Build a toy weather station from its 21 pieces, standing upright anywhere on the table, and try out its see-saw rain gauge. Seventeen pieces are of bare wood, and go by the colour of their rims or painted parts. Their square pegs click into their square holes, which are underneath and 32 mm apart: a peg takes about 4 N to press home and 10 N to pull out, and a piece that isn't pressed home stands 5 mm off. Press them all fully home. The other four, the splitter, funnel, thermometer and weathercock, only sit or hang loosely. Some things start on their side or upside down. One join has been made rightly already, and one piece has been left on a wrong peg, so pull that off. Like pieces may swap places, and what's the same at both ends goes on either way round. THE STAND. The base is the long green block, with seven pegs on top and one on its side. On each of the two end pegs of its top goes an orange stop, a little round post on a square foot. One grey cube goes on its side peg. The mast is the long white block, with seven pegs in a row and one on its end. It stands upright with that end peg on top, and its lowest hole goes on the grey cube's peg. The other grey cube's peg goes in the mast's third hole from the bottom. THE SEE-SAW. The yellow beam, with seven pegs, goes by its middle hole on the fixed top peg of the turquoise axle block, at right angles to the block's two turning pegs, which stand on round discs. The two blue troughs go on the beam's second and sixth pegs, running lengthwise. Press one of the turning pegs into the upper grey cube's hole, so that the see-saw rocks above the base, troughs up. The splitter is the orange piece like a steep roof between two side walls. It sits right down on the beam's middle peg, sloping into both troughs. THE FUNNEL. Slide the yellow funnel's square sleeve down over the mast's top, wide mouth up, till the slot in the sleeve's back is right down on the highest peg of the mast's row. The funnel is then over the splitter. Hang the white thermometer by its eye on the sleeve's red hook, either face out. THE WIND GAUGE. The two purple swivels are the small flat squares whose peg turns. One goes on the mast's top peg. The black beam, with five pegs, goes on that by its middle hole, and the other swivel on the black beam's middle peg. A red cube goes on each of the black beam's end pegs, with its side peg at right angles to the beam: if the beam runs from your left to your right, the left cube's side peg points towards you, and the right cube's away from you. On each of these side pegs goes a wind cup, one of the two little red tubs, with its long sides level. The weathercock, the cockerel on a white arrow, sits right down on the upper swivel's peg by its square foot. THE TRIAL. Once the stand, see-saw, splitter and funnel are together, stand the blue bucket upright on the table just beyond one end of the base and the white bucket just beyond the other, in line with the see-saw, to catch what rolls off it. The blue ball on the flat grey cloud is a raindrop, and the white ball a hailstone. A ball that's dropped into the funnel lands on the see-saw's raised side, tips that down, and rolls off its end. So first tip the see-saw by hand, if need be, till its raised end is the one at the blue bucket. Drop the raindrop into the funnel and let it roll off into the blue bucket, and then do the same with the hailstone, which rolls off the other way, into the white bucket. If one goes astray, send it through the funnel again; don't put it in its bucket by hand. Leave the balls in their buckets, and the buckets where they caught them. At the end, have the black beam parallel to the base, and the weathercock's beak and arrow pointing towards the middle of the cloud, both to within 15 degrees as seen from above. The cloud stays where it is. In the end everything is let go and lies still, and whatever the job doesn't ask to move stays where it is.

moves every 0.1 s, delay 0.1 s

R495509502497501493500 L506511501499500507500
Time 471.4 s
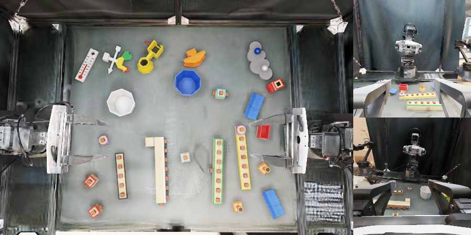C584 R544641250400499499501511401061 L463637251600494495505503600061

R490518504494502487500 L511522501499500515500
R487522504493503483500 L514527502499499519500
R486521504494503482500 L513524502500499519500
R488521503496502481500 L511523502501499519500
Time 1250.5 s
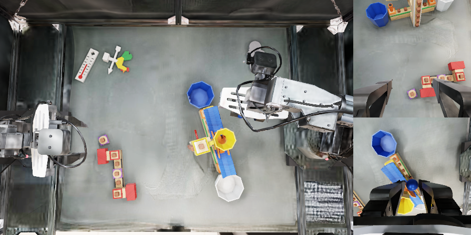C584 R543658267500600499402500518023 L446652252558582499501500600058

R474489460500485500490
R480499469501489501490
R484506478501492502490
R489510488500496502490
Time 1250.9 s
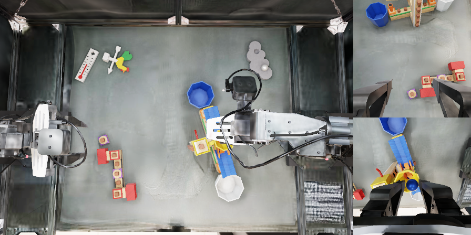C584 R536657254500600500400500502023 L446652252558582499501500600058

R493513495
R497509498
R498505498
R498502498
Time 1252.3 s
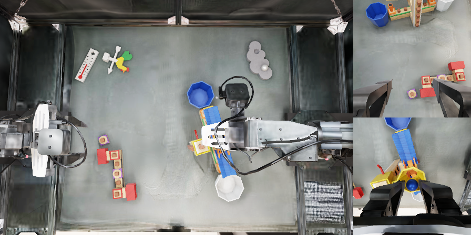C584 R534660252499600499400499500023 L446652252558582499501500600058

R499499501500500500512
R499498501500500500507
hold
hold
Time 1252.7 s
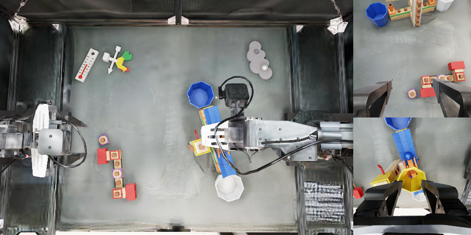C584 R534660252499600499400499500034 L446652252558582499501500600058

hold
R498492500501500501500
R496484500501500502500
R498479500
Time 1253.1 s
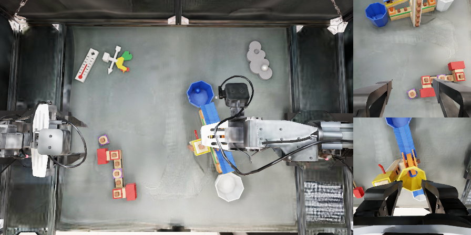C584 R533658252499600500400499500034 L446652252558582499501500600058

R501477500
R502480500500500499500
R503484500
R502491500
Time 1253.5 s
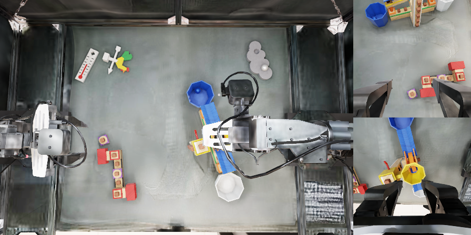C584 R533651252498600500400498500034 L446652252558582499501500600058

R501496500
hold
hold
hold
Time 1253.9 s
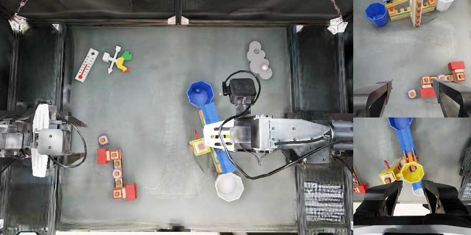C584 R534650252499600500400499500034 L446652252558582499501500600058

R502506505500501498514
R503512511500503497514
R503517522500506498508
R503521532500508499500
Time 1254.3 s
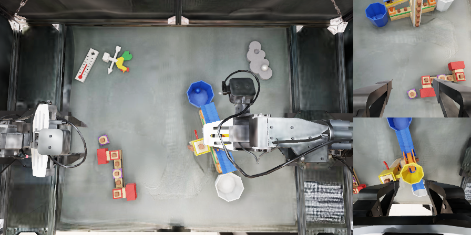C584 R534651253500600500400500501047 L446652252558582499501500600058

R505525544500511500500
R507527551500513500500
R514532558500515500500
R520537561499516500500
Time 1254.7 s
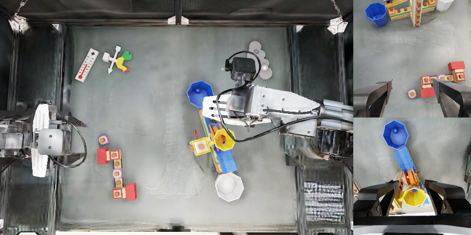C584 R534659268499600500401499514047 L446652252558582499501500600058

R527539561499517500500
R533540559500517499500
R539540554500517499500
R543540551500517499500
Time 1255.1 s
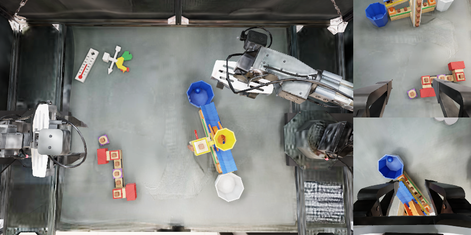C584 R543672289499600500406499534047 L446652252558582499501500600058

R549539547499517500500
R552539543499517500500
R555537535499517500500
R555536529500516499500
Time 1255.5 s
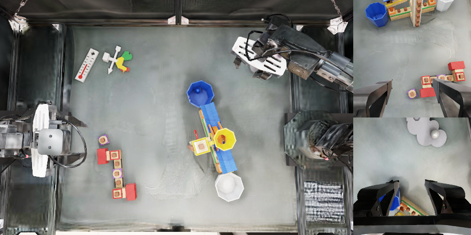C584 R559685306499600500415499553047 L446652252558582499501500600058

R551532521500514499500
R548528516500513499500
R541524510499511500500
R536522506499509500500
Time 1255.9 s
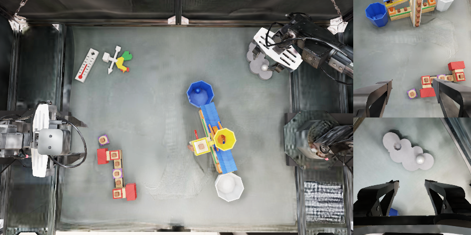C584 R575695315499600501425499567047 L446652252558582499501500600058

R524521501499506500500
R513521498499503499500
R506515496
R506509496
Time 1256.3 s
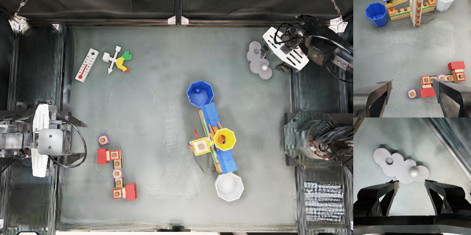C584 R581700317499600501430498571047 L446652252558582499501500600058

R505505496
R505505495
R505505496
R505505495
R504503497
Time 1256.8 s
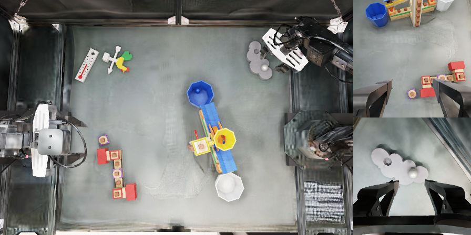C584 R582702316499600501430499571047 L446652252558582499501500600058

R503502499
hold
hold
hold
